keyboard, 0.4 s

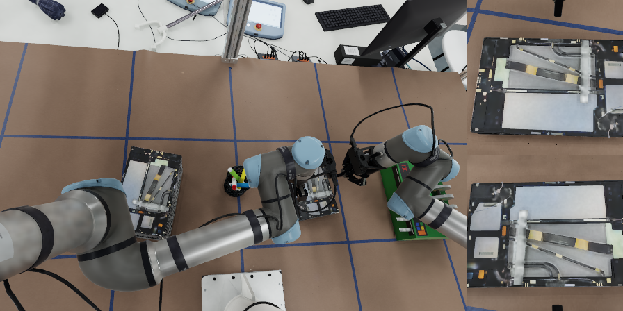R 544 895 313, -25 97 -5, -21 0 98, 0. L 354 875 271, 25 97 5, 20 -1 -98, 88. Camera 980, 16 92 37, 99 -17 0

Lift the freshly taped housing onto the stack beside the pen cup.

R> a1 f11 L> f22
